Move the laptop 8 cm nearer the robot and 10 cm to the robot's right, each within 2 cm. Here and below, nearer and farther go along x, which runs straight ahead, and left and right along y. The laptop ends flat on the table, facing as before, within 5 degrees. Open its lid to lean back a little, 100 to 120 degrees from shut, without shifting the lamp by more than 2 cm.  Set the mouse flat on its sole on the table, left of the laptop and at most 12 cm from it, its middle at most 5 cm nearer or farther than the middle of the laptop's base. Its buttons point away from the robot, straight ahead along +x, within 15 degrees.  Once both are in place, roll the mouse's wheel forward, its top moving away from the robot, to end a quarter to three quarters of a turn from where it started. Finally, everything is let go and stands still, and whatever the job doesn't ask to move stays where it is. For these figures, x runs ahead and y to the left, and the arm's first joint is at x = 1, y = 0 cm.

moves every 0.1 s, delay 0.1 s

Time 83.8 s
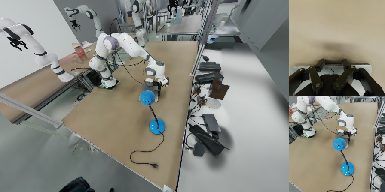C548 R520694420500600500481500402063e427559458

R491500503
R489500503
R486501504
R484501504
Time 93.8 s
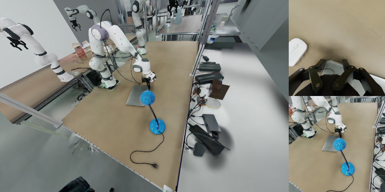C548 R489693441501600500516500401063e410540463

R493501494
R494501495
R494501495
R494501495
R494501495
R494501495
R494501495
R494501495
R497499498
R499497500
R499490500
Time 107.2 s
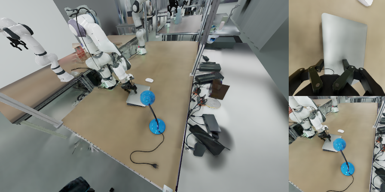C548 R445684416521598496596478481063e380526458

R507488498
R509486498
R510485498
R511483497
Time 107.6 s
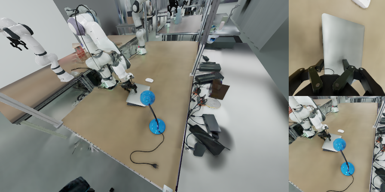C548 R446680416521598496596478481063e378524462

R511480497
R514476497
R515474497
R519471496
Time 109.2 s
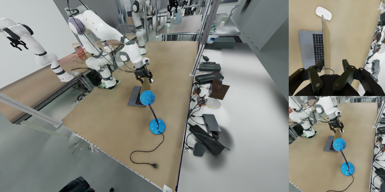C548 R493643407522597496596478481063e382526458

R545502490
R537505492
R528505493
R518504495
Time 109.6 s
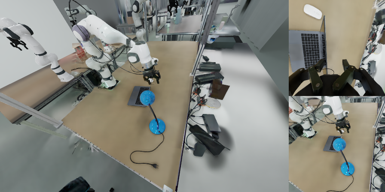C548 R507645404522597496596478481063e389532447

R514503496e512506497
R509502497e508504500
R507501498
R503500499
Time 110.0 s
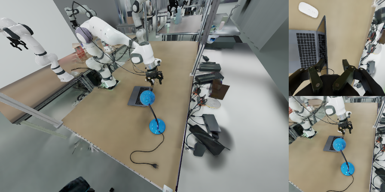C548 R511646403522598495596478481063e393534445

R502500499
hold
hold
R497493500500500500460
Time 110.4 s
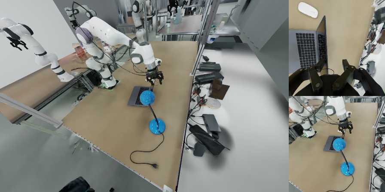C548 R512646403522598496596478481063e393534445

R492486501500500500460
R488477502500500500460
R487474504500500500460
R486479506501500500460
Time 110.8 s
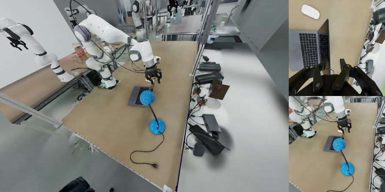C548 R509638403522597495595478481038e389531449

R484484507501500500462
R471494524502503504470
R460500542504506507477
R456505554504508508484
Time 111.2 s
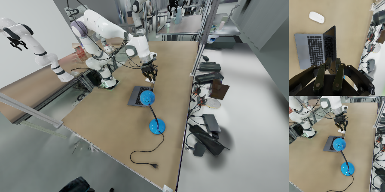C548 R498635413516599498596484476009e383527458

R459506550504508508492
R468514551504507509500
R478518553504508508500
R495526554503507507500
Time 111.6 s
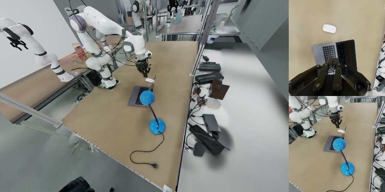C548 R484640435503600502593498464000e379524468

R506531551502506507500
R518535547502506507500
R522536544502506507500
R523535544502506506500
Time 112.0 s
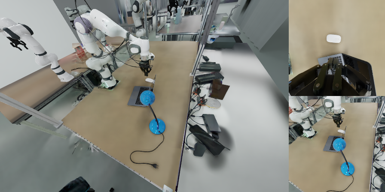C548 R487652454494600505590507457000e386527464

R522535545501506507500
R518536537500504506500
R515538529500503505500e538526492
R508536513500503502500
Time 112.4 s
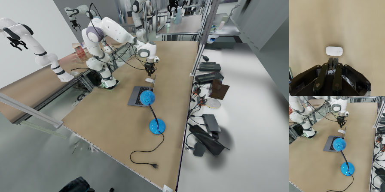C548 R496670474485599509585517451000e403537454

R504532504
R501521497
R501514498
R501505501
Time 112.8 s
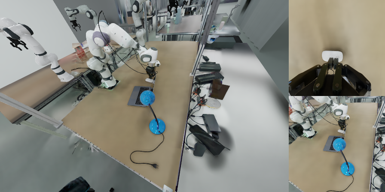C548 R497680475485598509585517450000e410542453

hold
hold
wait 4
R500503499
R499505498
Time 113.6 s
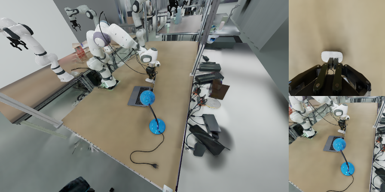C548 R497681475485599508585517449000e411543453

R500505499
R500506500
R500506501
R499506501
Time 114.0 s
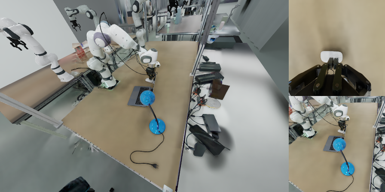C548 R496682475485599508585517449000e411543452

R499505501
R500504500
R500503500
R500503501
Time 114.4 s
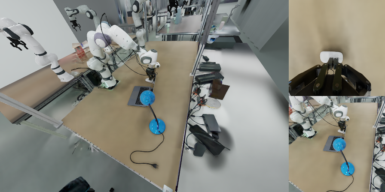C548 R496684475485599508585517449000e412544452

R500502501
R500503501
R500503500
R500503500
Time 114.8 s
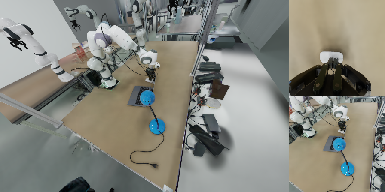C548 R496685475485599508585517449000e412544452

R500502500
R500502501
R500503501
R500503501
R499504501
R500500500
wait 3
R501500499
R503502498
R504503498
R504505498
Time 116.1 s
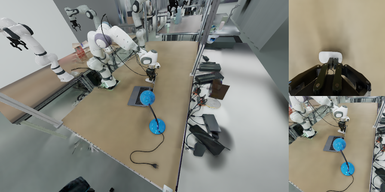C548 R497686474485599509584517449000e413545452

R503505499
R502505499
R502505499
R502505499
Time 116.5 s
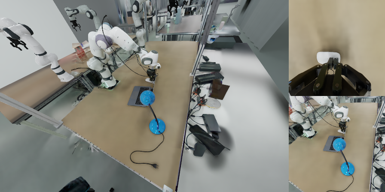C548 R498686473485599508584517449000e414546451

R503505498
R504505498
R505504497
R506504496
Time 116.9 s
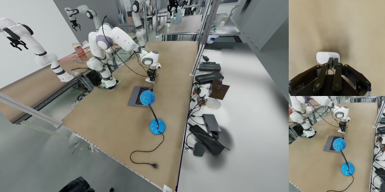C548 R499686473485598508584517449001e415547451

R505504497
R504504497
R505504497
R506504496
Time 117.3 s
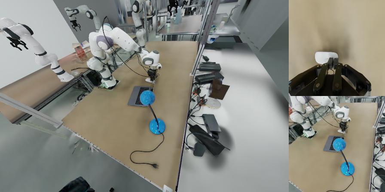C548 R501686472485598509584517449001e415548451

R503504498
R501504500
R499503501
R499503501
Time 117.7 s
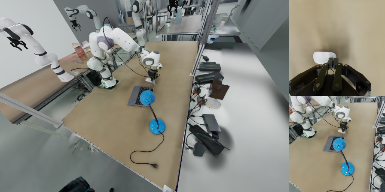C548 R502686471485599508585517449001e415548450

R500500500
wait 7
R500487501500500500540
R500473501500500500540
R497460504500500500540
R493459507500500500540
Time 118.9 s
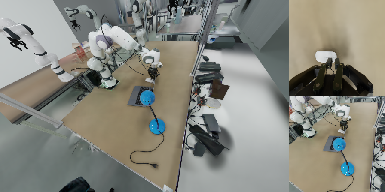C548 R503679471485599508585517449013e413546452

R492467509500500500540
R493472508500500500539
R495481505501500500532
R496488502501500500525
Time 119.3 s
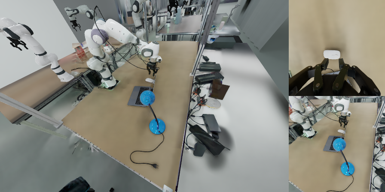C548 R501665475485599508585517450045e407539455

R497496500500501500518
R498498501500501500512
R499499501500500500505
hold
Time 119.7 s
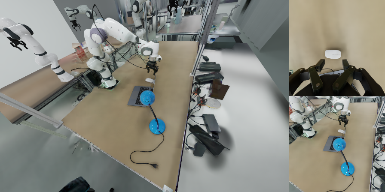C548 R500664475485599508584517449063e405538456

hold
hold
hold
hold
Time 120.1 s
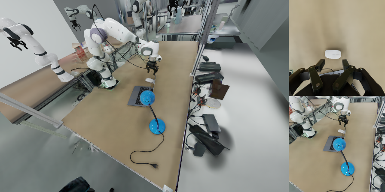C548 R500664475485599508584517449063e405538456

hold
hold
hold
hold
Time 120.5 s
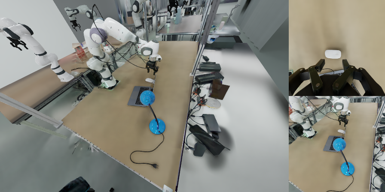C548 R500664475485599508585517449063e405538456

hold
hold
hold
hold
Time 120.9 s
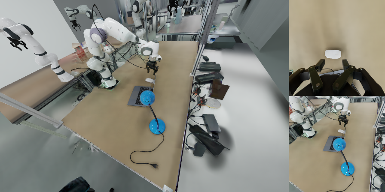C548 R500664475485599508585517449063e405538456

done
